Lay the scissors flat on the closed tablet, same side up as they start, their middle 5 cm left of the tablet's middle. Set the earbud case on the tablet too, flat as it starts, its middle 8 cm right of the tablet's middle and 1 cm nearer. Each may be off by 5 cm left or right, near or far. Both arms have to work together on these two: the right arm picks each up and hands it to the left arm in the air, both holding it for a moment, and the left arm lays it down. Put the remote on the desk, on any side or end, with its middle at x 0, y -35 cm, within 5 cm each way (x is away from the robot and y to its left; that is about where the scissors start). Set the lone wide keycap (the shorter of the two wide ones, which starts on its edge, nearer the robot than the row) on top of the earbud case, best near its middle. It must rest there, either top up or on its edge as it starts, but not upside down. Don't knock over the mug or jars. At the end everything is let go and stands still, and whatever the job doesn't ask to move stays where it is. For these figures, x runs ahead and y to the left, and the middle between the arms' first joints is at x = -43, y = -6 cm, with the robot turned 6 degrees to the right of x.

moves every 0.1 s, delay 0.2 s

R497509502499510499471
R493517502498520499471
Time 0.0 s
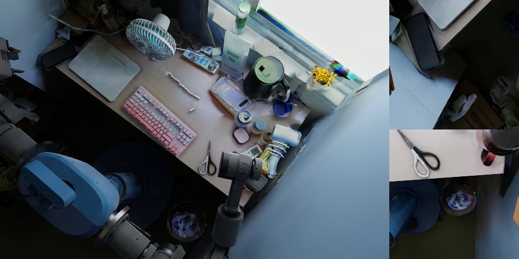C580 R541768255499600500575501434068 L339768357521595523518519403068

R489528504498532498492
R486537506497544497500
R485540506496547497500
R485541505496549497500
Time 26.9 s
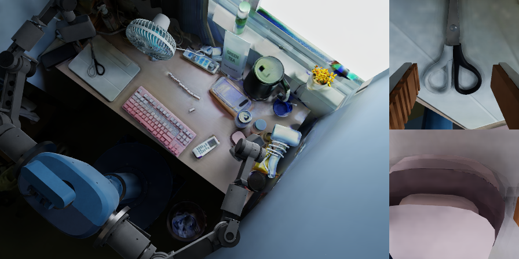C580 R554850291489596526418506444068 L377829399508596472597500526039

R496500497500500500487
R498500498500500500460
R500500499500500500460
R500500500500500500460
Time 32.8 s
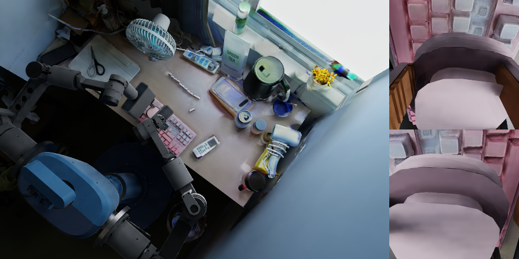C580 R460831315485596524429506430068 L452830322525595483559499581044

R508493497
R515486491
R517489495499515504472 L492500508
R516495500497529509472 L484501517500501501490
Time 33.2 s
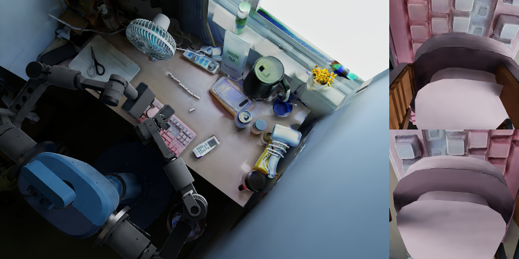C580 R462828315484596524429506429068 L452830322525595483559499581044

R516500504495538512492 L474502530500502501490
R516503505494546515500 L466502539500503501490
R518505507494547515500 L461503545500503501490
R519507509494547515500 L459505546500503501490
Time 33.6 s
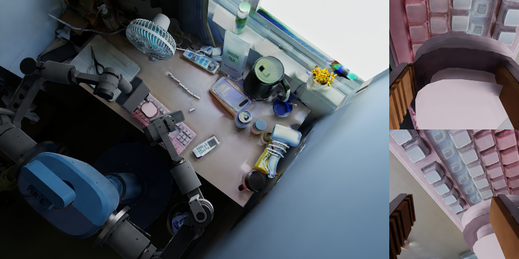C580 R469826315483595526407494463041 L446830328524596482562499579043

R518508510494547515500 L459506547500502501490
R519508510494547515500 L459507546500502501490
R519508509494547516500 L459509545500502501490
R519508509494547517500 L460511545500502501490
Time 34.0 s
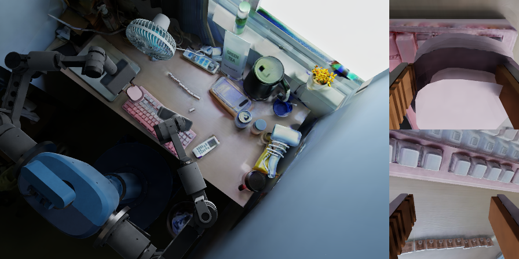C580 R476829319481594530413470538040 L428832348521596481566500575043

R519508510493546518500 L465511540500502501490
R519508510492545520500 L470512533500502501490
R519508509492546520500 L480513522
R518508509492546520500 L488513513
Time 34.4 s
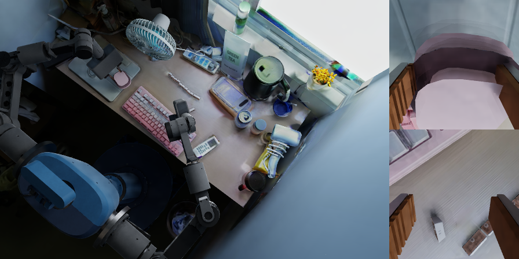C580 R486833323480592535483462591040 L410837368518596481571501571043

R516508509493545520500 L493514507
R516508508493545520500 L497515504
R514508507493542518500 L498509502
R511507506493539517500 L499502500
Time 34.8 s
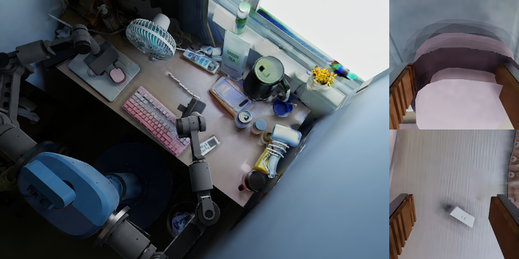C580 R492836327478590539551476583040 L405842373518596480571501571043

R509511505496522510500
R510517505499506502500
R505511502
R500502500
